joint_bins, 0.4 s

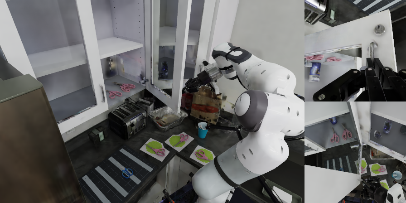R joints 1 -23 -41 -122 39 94 -105, 422 -160 579, 41 70 -58, -87 50 0, 9. Camera -211 460 1067, 71 -46 -54, -55 -84 0

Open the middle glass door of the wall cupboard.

130 127 127 128 127 129 129 69
